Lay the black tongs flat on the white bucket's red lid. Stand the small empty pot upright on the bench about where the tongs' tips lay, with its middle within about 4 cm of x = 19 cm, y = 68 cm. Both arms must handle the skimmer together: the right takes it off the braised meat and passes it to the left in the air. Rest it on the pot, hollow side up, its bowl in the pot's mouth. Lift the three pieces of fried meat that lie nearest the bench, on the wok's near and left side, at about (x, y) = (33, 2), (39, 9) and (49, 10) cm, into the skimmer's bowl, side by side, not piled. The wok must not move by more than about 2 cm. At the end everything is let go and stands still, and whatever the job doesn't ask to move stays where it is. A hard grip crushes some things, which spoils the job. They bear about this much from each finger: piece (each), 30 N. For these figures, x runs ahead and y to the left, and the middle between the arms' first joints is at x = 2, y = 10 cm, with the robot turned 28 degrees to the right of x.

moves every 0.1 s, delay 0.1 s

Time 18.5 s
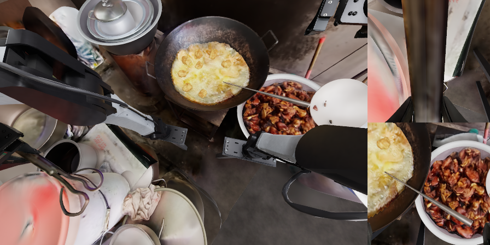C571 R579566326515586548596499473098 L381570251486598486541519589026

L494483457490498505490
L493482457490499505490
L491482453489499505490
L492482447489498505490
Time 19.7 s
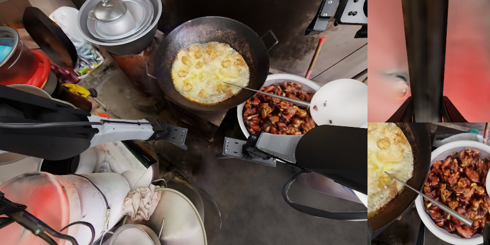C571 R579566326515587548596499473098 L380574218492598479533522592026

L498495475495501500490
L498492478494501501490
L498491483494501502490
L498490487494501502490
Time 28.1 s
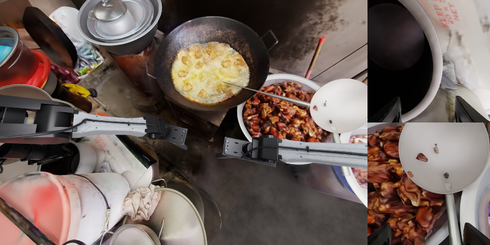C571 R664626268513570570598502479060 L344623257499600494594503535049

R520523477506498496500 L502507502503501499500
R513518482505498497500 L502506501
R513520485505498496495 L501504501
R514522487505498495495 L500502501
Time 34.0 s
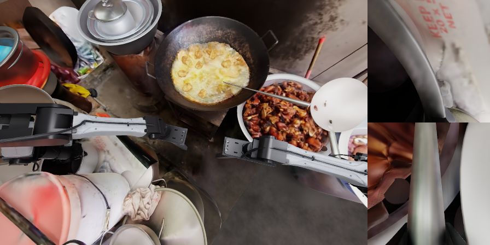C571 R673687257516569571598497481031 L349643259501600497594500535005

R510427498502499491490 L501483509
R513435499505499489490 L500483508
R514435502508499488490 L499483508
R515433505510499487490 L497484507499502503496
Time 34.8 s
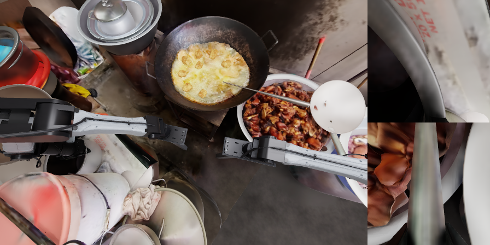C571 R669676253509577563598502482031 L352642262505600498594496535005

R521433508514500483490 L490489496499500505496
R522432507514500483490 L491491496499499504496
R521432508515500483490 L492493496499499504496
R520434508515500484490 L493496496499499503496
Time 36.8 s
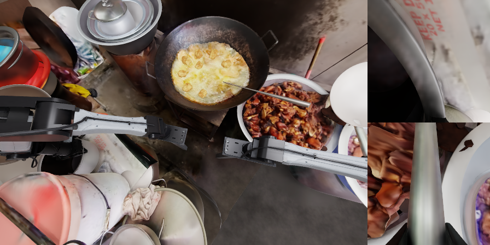C571 R675657256519567572598490483031 L350640262502600496594500535005

L498499501
R500502501
R499502500
R499502500
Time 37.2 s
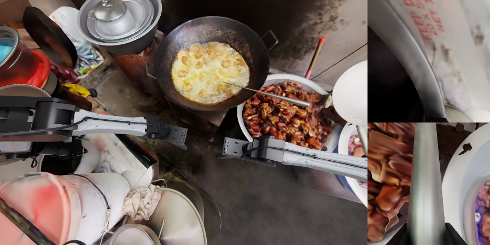C571 R675657257519566573598490483031 L350640262502600496594500535005

R500502500
hold
hold
hold
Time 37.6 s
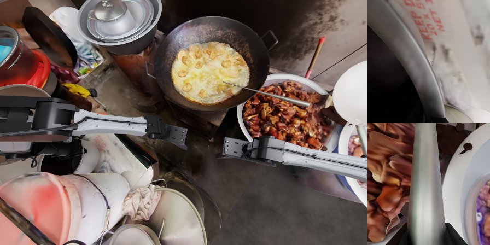C571 R675657257519566573598491482031 L350640262502600496594500535005

hold
L510500511
L521499521
L523499520
L534499528501501497496
L541504533501503496496
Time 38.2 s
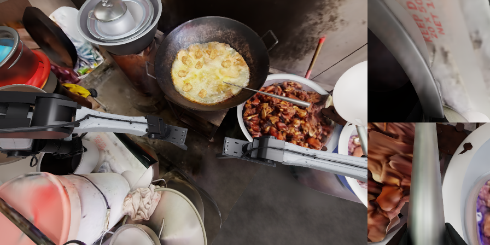C571 R675657257519566573598491482031 L352637264497600495592505539005

L542507534501504495496
L546509535501505494496
L549512535501506494496
L548512532501506493496
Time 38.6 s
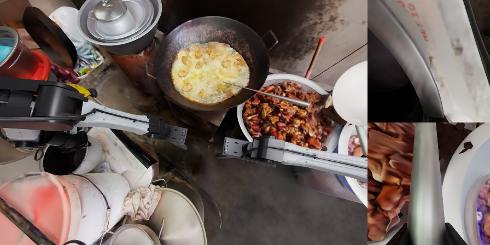C571 R675657256519566572598491482031 L360635272494600496592507540005

L551513530500505492496
L555515527500504492496
L554516524499505491496
L556523523499505489496
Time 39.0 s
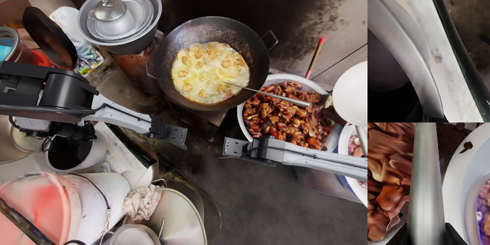C571 R675657256519566572598491482031 L369632282491600498593509537005

L555532516497502489496
L552539506496500488496
L547542500495500488496
L544539494495500488496
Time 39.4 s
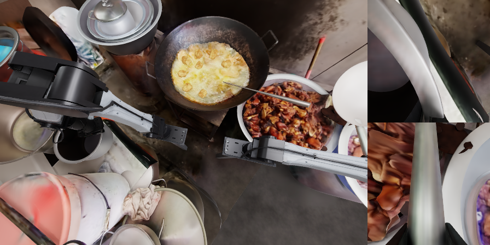C571 R675657256519566572598491482031 L375636288490599501593509535005

L546537493495500488496
L545533493494501487496
L541528493494501487496
L536523493495501489540
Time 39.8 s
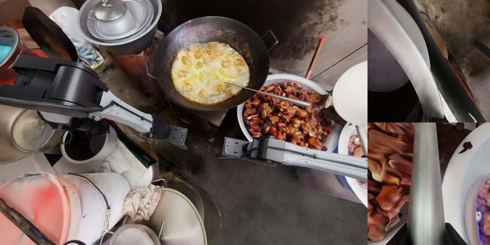C571 R675657256519566572598491482031 L378640287491600501593508536005

L534522493495501489540
L539526493495501486538
L545535493495501482515
L545535494495501482507
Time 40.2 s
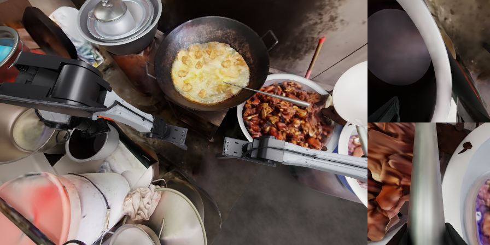C571 R675657256519566572598491482031 L376638287486599499592514536058

L539530496496501484500
L527520498498501490500
L513510499499501495500
L509492500500500496500
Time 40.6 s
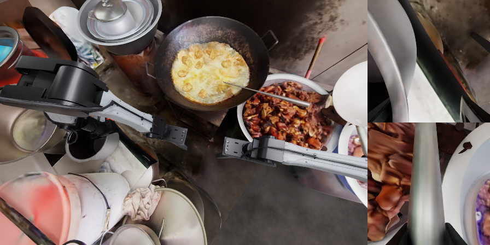C571 R675657256519566572598491482031 L382643286495600496593506535059

L505475501500500496500
L499456502
L483438504501500505500
L479429508501499509500
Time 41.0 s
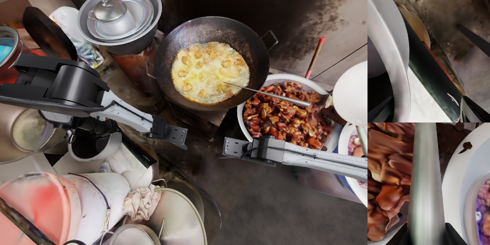C571 R675657256519566572598491482031 L388636286508600495594494534059

L479428511502499510500
L479447510502499511500
L481467506502498511500
L486480504501498508500
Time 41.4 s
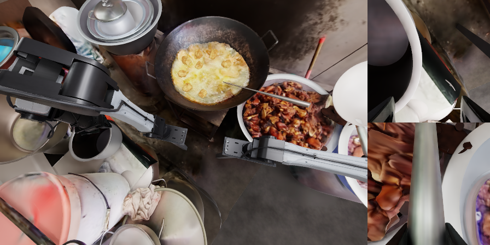C571 R675657256519566572598491482031 L386622288505600495594497533059

L488483503501498507500
L487483503501498507500
L486483502501498508500
L489485502501499507500
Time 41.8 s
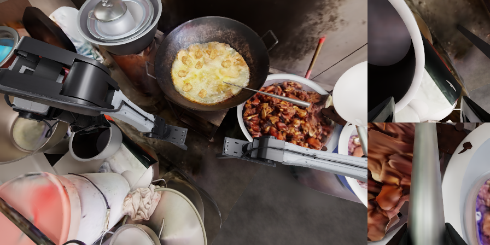C571 R675657256519566572598491482031 L384620288503600495594499534059

L493490501501500505500
L496495501
hold
hold
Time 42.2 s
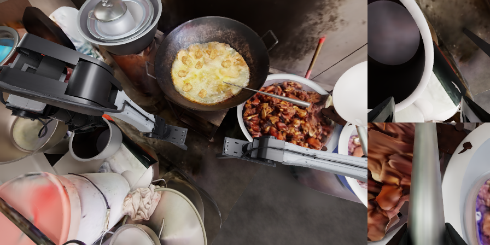C571 R675657256519566572598491482031 L383618288499600496594502535059

hold
R494489508 L504497510501505501500
R488477516499499500490 L508493519502510502500
R483468520 L511492524502513503500
R485454525498498500490 L515493525502514503500
R487448527 L519497525502516501500
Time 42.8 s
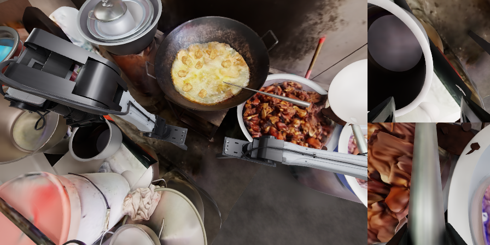C571 R670654260517568572598492484031 L384613295492600497597509525059

R485449528 L522500526502516500500
R486462520 L519504518501513498500
R485466520499501502490 L519505518501513498500
R482466521 L520504520501514498500
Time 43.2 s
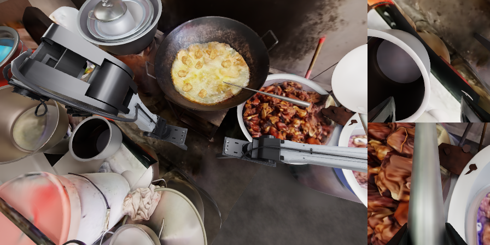C571 R667641267518568571598489486031 L387610303487599500599513511059

R479461525498500502490 L523502524502516499500
R484465521 L519504518501513499500
R483464522 L520505516501513498500
R479467523499500502490 L522505517501514498500
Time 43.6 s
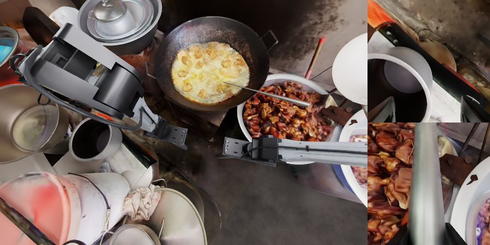C571 R664632273517569570599488488031 L391607310484599504599516497059

R474465526498500503490 L524503521501516499500
R479470522 L520504515501513499500
R477471523499500502490 L521506513501513499500
R474473523499500503490 L523507514501514499500
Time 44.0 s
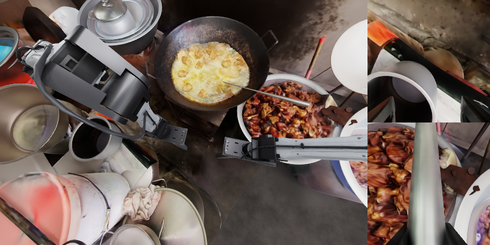C571 R659623280516570570599487490030 L396605316481598508597520484059

R470472527498499503490 L525505518501516500500
R475476523 L520505513501512499500
R474477523498499502490 L520506512501512499500
R470480524499499503490 L522506513501514500500
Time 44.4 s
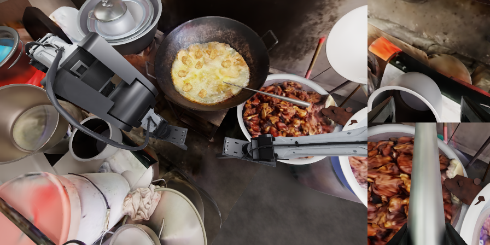C571 R652616288513571570599488494030 L401602321479597513593524471059

R466479527498498503490 L526505516502516501500
R472483522498499502490 L520506511501513500500
R471484523498498502490 L520507511501513500500
R469486523498498502490 L522508512501514500500
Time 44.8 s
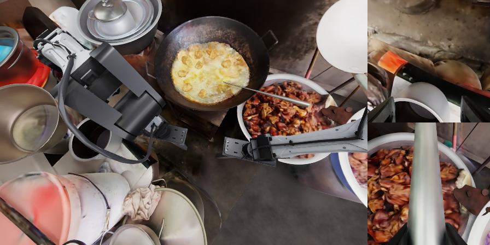C571 R644610296510571569599488498030 L407600326477596518587528459059

R464487527497497502490 L526506514502516501500
R470489521498498502490 L520507510502512500500
R470490521498498502490 L521508509501513500500
R468492522498498502490 L523508510501514500500
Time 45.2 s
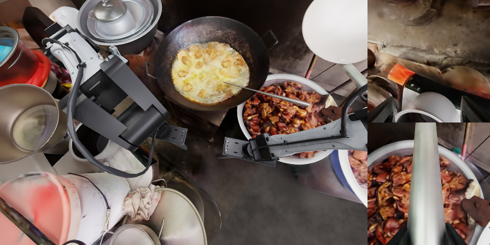C571 R635607304505572569599489504030 L413599330476594525579533449059

R463493526497497502490 L527507512502516501500
R471493520498498501490 L520508509501512500500
R473493519498498500490 L521509508501513500500
R471495520498498500490 L523509509501514501500
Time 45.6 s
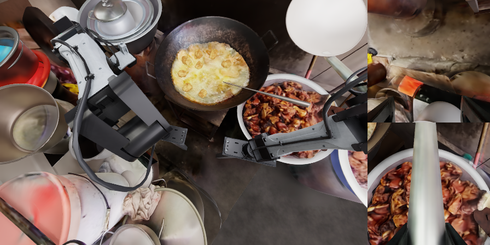C571 R626605312500573568599490511030 L420597333477592531571538440059

R466496525497497500490 L528507510502516501500
R472496519498498500490 L522508507501512500500
R472496518498498500490 L521509507500512500500
R471497518498497500490 L524510508500513501500
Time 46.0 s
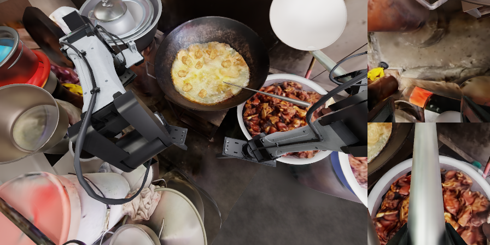C571 R616603320495574567598491518030 L427595336478590538560543433059

R466497522497496499490 L527509510501515502500
R473497516498497499490 L520509506501512501500
R473497515498497499490 L520510505500511501500
R471498516498496499490 L524511506501513501500
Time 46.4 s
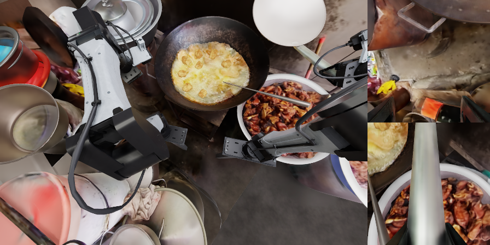C571 R606602327489575566596491525031 L434594339481587545549548427059

R466499519498495498490 L528510508502515502500
R472499514498496498490 L521511505501511501500
R473499513498496498490 L522512505501511501500
R472499514498495498490 L525512506501512501500
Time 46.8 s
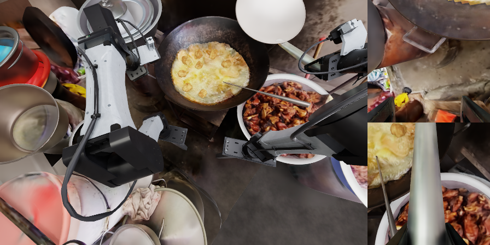C571 R596602334483575564594492535031 L442593342486584553537554424059

R466501516498493497490 L529512506502513501500
R473500512499495497490 L521512504501509501500
R473500510499495497490 L521514503501509500500
R471500511499494496490 L524514504502510500500
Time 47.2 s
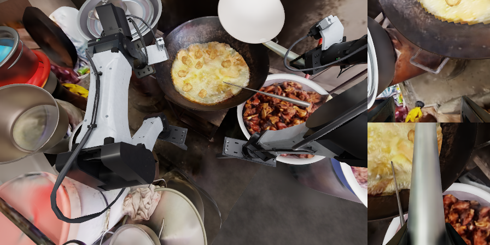C571 R585602339476576560589493545031 L450592345493580560525559424059

R465501514499491496490 L529514504503511500500
R473501509500493496490 L522514502502508500500
R474502508500493497490 L522515501502507499500
R471503509500492497490 L525516502503508498500
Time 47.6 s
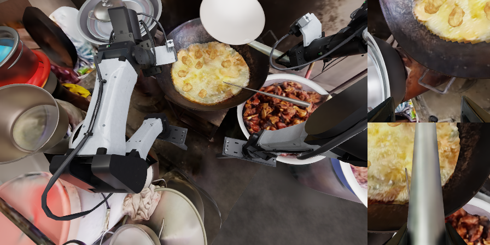C571 R573603344469576556583493555031 L459592347501575566515565426059

R464503512500489496490 L530517502504509497500
R472504509500491497490 L522518500502506498500
R473505509500492497490 L522519499502506498500
R472507511500491497490 L525518500504506497500
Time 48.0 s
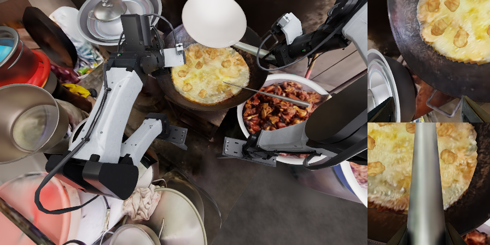C571 R562602347462576552575492566031 L469593348512568572509572431059

R465509513499488497490 L530519500505508496500
R473509510499491497490 L521520499501504497500
R475507512500491497490 L520521499501504497500
R474504515501490496490 L524520500503505496500
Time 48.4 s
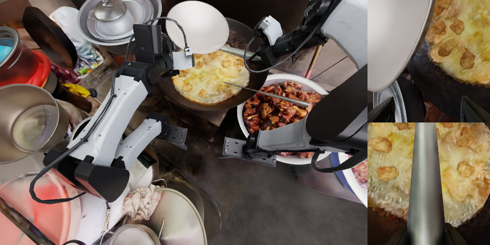C571 R550605349455577545565494576031 L478593348523560577506578437059

R467504519502487496490 L529522499504507496500
R475501517503490496490 L520522498502504498500
R490497513504495496490 L523523498502505498500
R501494511504500496490 L529523500505507497500
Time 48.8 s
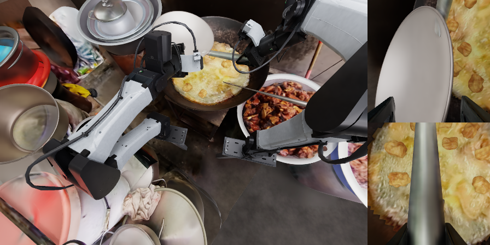C571 R540608351449578537555496583031 L488593349534549580505584446059

R505493511504501496490 L529524499504507497500
R504495509504501496490 L530531498502507498500
R504496509503501496490 L530529499503507498500
R504497508503501497490 L528529498503507498500
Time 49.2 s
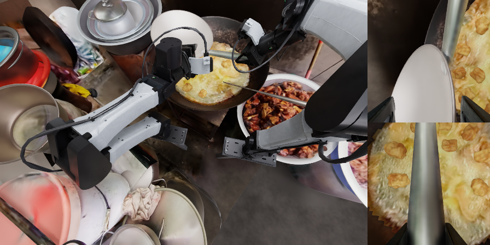C571 R540607352450577539555494583031 L501594350548535581506590457059

R504497507503501497490 L515528497500504501500
R503498504 L511528497499503502500
R502499502 L511524498500503501500
L512525498500503502500
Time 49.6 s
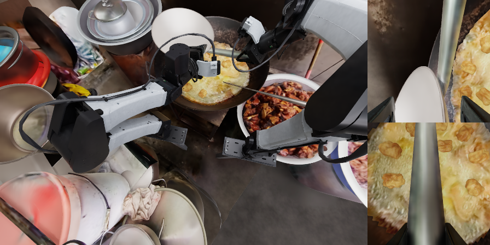C571 R541606353452578540555491583031 L508596350554528579508592463059

L509526497499503503500
L506524497499502503500
L505523497499502503500
L504523496499502503500
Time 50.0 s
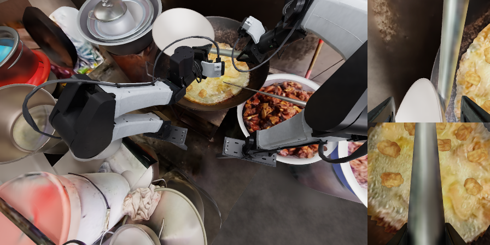C571 R541606354452578541555491583031 L512597351558524578509593465059

L504523496499502504500
L504523496499502504500
L502522496498501504500
L499522496497500504500
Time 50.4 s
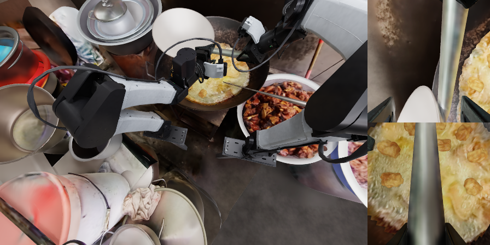C571 R541606354452578541555491583031 L515598351560521577509594467059

L496521496497500504500
L495520497497499504500
L495520497497499505500
L495520497497499505500
